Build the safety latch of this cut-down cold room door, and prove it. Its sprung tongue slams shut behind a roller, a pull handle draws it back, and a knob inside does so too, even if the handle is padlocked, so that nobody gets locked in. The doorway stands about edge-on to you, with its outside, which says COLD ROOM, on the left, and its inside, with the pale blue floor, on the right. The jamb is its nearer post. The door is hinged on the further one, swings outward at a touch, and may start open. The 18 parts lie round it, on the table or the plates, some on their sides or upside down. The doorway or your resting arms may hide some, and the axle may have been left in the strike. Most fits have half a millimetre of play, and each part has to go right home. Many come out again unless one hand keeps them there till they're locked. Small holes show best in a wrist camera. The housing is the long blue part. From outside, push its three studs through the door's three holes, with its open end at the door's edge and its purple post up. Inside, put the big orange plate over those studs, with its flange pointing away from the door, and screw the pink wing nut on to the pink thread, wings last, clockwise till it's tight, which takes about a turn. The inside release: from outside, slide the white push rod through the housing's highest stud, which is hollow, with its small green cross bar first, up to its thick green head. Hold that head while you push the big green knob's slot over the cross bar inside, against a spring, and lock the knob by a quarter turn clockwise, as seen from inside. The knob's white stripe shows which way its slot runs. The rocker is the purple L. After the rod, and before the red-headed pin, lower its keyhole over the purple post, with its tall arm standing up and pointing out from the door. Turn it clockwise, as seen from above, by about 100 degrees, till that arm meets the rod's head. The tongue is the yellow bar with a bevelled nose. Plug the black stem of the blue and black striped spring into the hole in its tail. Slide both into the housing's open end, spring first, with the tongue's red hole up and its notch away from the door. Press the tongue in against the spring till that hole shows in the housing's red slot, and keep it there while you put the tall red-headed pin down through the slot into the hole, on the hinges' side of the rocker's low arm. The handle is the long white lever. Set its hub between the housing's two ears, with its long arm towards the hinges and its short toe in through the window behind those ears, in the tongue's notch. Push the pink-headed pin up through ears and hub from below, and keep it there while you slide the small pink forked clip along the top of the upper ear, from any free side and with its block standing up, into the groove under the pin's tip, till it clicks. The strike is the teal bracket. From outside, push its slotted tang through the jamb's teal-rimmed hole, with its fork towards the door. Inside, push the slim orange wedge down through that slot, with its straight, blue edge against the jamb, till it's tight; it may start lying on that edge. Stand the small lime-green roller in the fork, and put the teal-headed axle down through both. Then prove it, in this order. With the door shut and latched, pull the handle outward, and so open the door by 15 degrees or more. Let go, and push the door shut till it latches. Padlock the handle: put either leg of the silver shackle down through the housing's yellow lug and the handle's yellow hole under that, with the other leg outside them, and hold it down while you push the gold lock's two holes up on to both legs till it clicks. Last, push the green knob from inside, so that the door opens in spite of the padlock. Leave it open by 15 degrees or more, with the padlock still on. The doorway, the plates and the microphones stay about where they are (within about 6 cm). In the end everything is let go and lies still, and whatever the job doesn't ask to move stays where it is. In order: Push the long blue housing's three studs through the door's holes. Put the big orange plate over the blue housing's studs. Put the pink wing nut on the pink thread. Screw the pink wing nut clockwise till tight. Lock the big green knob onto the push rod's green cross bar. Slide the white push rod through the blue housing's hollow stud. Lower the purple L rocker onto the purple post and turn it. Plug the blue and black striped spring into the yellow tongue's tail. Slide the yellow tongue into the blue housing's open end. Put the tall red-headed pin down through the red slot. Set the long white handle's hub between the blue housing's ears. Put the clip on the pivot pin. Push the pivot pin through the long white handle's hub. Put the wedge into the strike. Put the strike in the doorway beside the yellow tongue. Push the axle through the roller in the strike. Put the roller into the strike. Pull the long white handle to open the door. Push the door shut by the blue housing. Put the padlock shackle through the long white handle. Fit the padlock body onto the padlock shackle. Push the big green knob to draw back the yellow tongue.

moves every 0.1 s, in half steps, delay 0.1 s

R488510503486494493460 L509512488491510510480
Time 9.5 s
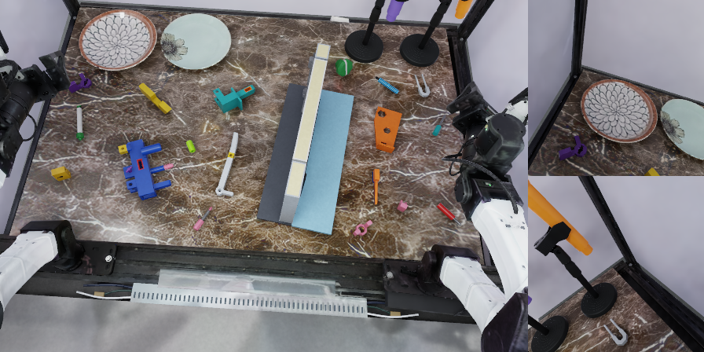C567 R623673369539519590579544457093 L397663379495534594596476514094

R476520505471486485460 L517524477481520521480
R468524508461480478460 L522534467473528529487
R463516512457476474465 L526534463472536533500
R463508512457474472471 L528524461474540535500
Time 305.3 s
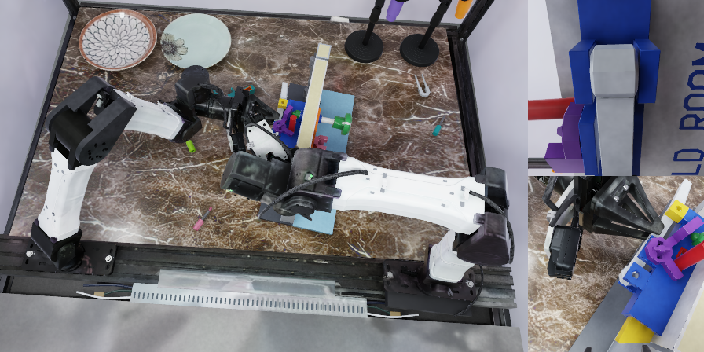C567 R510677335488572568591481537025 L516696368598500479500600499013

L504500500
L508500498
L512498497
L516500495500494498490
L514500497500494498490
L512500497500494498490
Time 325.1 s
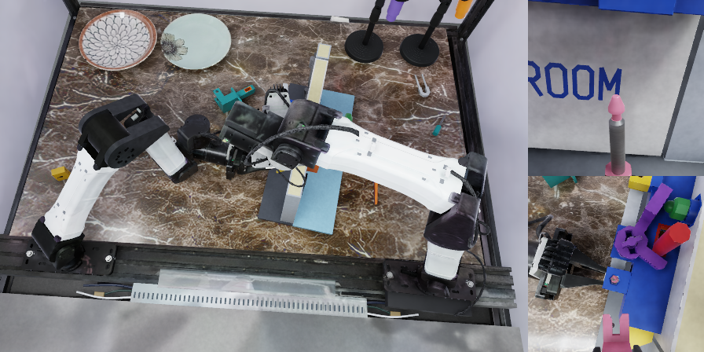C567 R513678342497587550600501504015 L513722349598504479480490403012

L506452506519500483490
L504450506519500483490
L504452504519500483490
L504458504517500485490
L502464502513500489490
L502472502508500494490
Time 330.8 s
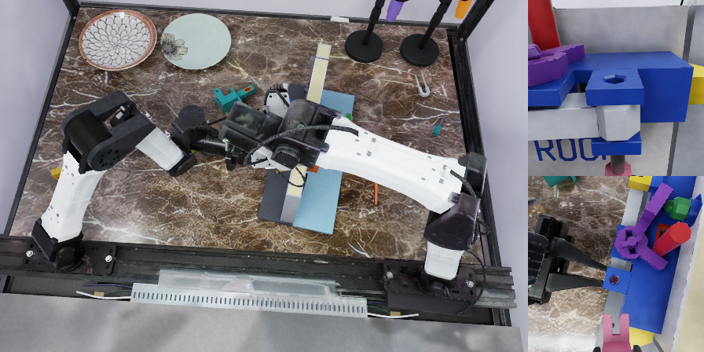C567 R513678342498587550600500504015 L514708350598498479479500402012

L500506500
L500506500
L500506500
L500504500
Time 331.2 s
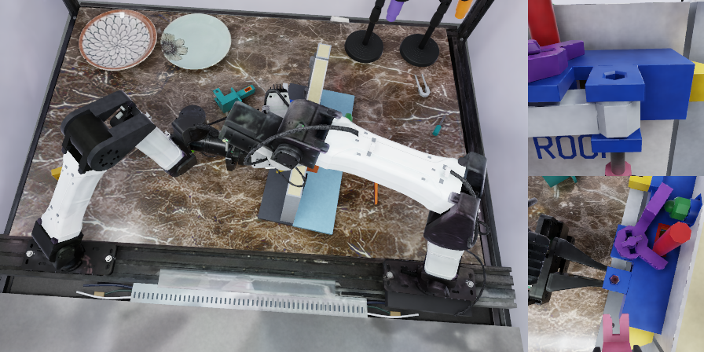C567 R513678342498587550600500504015 L514709350598499479479500402012

hold
hold
L500498500
L500492500
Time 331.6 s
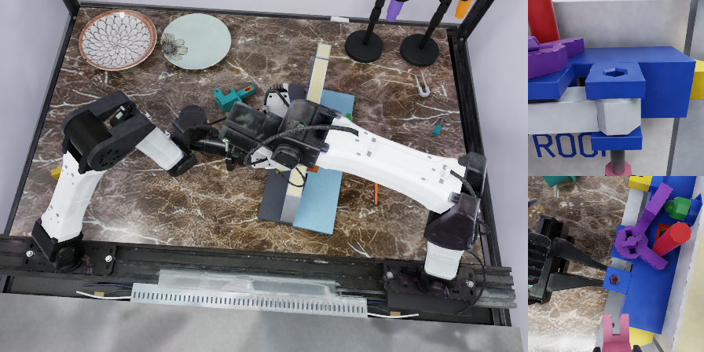C567 R513678342498587550600500504015 L514709350598499479479500402012

L500484500
L500478502
L500472502
L502466502
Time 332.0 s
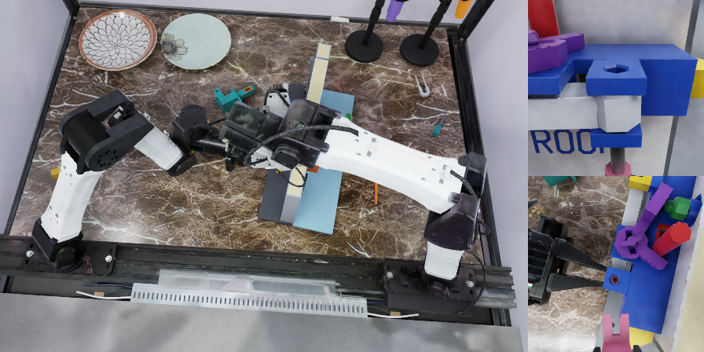C567 R513678342498587550600500504015 L514709350598501479479498402012

L502460502506500494490
L502452504508500492490
L502454504507500490490
L504454504509500488490
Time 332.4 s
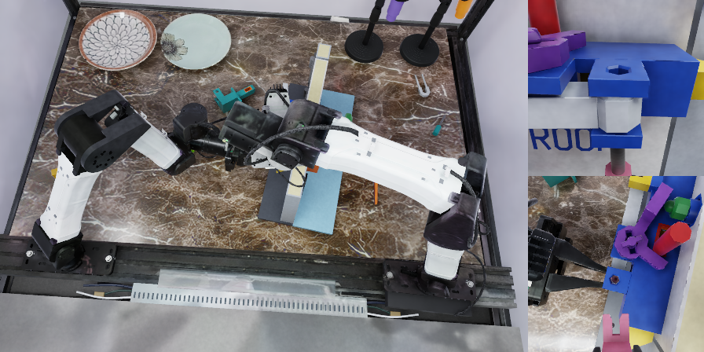C567 R513678342498587550600500504015 L513709349598503479479495402012

L504454504511500487490
L504454504511500487490
L504454504511500487490
L504454504511500485490
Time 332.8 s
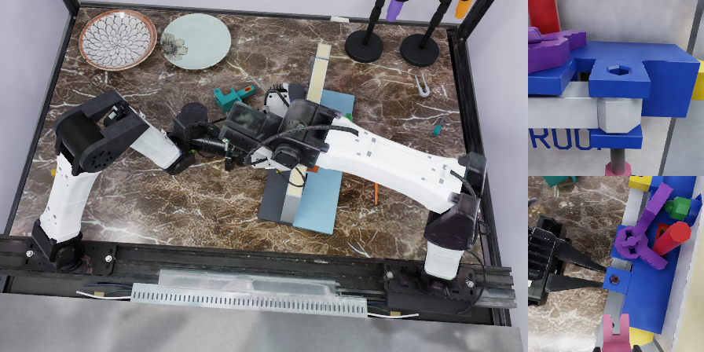C567 R513678342498587550600500504015 L513709349598504479479494402012

L504454504511500485490
L504456504511500485490
L504464504509500490490
L502474502506500492490
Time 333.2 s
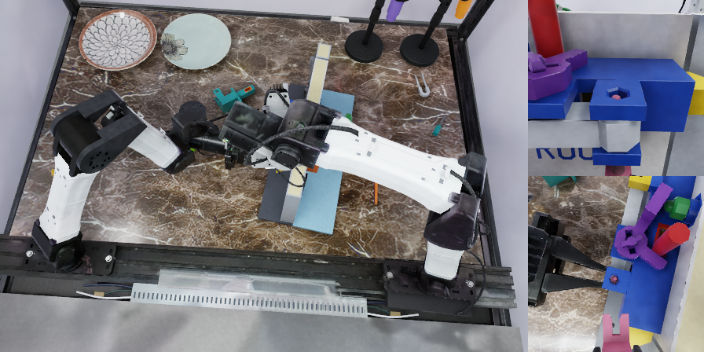C567 R513678342498587550600500504015 L513707350598502480480497402012

L502476502506500492490
L502476502506500492490
L502476502506500492490
L502476502506500492490
L502476502506500492490
L502476502506500492490
L502478502506500492490
L502478502506500492490
L502478502506500492490
L502478502506500492490
L502478502506500492490
L502478502508500492490
L502478502508500492490
L502478502508500492490
L502478502508500492490
L502478502508502492490
L500478502508502492490
L500478502508502492490
L500478502508502492490
L500480502508502492490
L500480500508502492490
L502480500508502492490
L502480500508502492490
L502480500508502492490
L502480500508502492490
L502480500508502492490
